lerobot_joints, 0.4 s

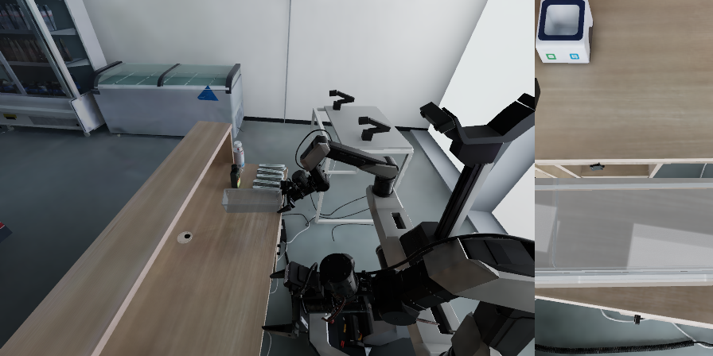R joints 0 156 -41 -88 6 -5, 455 -318 17, 80 10 -59, 13 -99 0, 106. L joints -7 97 -39 -41 4 -1, 438 296 327, 91 -4 -42, -5 -100 0, 106. Camera 422 538 864, 8 -78 -62, -99 -11 0
{"right_j1.pos": 0.3, "right_j2.pos": 156.3, "right_j3.pos": -40.6, "right_j4.pos": -87.7, "right_j5.pos": 5.6, "right_j6.pos": -4.8, "right_grip.pos": 100, "left_j1.pos": -7.0, "left_j2.pos": 97.1, "left_j3.pos": -38.7, "left_j4.pos": -41.2, "left_j5.pos": 4.1, "left_j6.pos": -1.3, "left_grip.pos": 100}

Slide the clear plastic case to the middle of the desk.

{"right_j1.pos": 0.4, "right_j2.pos": 157.4, "right_j3.pos": -44.0, "right_j4.pos": -86.8, "right_j5.pos": 5.6, "right_j6.pos": -4.4, "right_grip.pos": 100, "left_j1.pos": -7.0, "left_j2.pos": 97.1, "left_j3.pos": -38.7, "left_j4.pos": -41.2, "left_j5.pos": 4.1, "left_j6.pos": -1.3, "left_grip.pos": 100}
